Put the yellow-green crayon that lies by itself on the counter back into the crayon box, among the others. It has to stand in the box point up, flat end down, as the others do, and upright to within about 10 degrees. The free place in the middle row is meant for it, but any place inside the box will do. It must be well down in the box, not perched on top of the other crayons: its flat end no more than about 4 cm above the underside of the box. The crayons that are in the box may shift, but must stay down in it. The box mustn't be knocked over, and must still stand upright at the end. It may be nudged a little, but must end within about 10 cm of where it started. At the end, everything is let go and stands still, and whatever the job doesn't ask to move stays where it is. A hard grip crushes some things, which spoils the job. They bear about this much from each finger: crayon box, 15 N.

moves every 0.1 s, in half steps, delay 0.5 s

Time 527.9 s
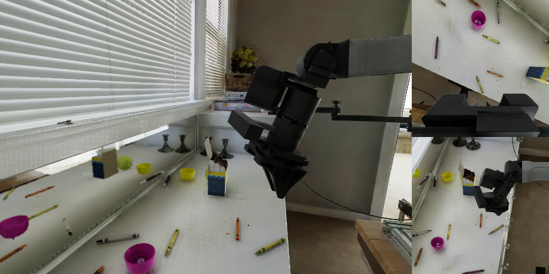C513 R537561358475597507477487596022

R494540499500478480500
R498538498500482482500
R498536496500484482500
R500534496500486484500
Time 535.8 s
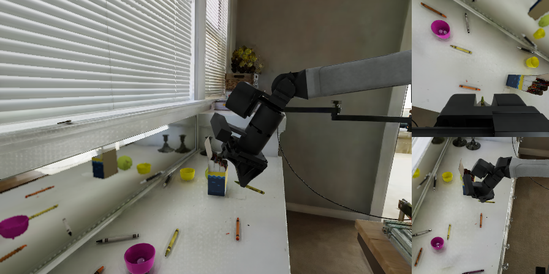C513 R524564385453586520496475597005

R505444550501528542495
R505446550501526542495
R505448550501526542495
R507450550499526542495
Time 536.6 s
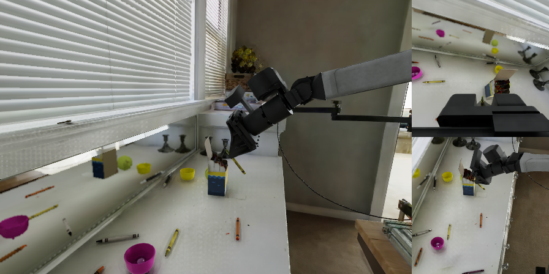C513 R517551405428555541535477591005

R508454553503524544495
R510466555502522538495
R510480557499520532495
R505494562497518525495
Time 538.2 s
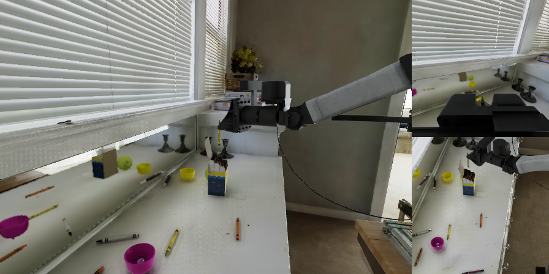C513 R511538435423506564564501577005

R505518512
R505520510
R507524509
R507528509
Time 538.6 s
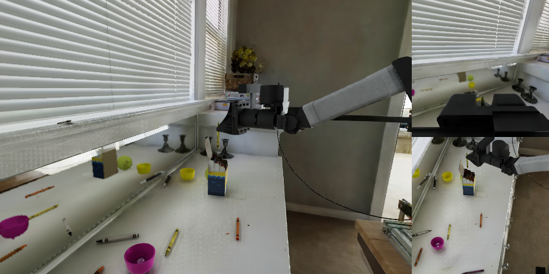C513 R511538436423504564564501577005

R507528509496502496495
R507528509496502496495
R507526507496502496495
R509524507496502496495
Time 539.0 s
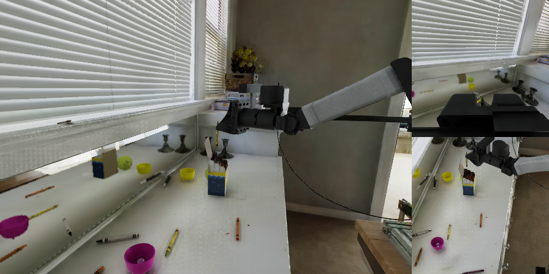C513 R510538436423502564564501577005

R509524507
R507522507
R505516506
R502510504
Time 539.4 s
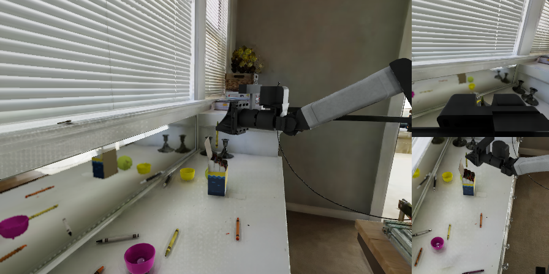C513 R510538436423502564564501577005

R502502500
hold
hold
hold
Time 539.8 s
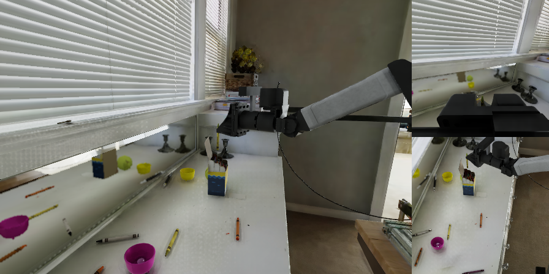C513 R511540437424504564564501576005

hold
R506506497498500498495
R513516495496500496495
R512514495
R508500495
R502488496
R500492496
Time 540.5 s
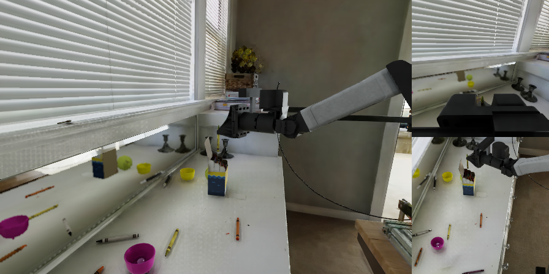C513 R511542437424505564565501576005

R500496496
R500498496
R498502498
R498504498
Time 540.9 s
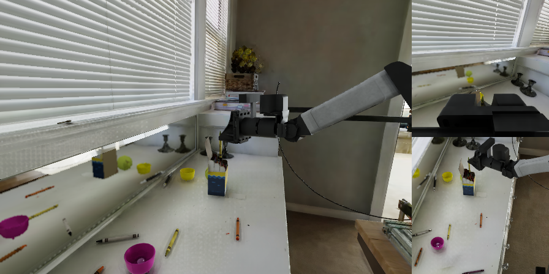C513 R513547437424509565565502576005

R496506500
R496512500
R494516501
R494518501
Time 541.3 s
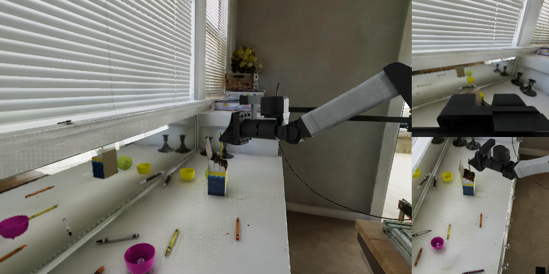C513 R513548437424508565565502576005

R494514501
R494510501
R494506501502500502495
R494504501
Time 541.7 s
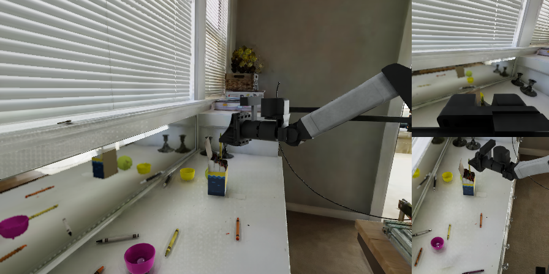C513 R513549437424507565565502576005

R496504500
R496504498
R496502498
hold
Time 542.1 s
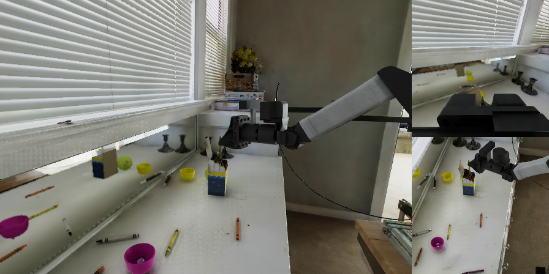C513 R512551437424507565565502576005

hold
hold
hold
hold
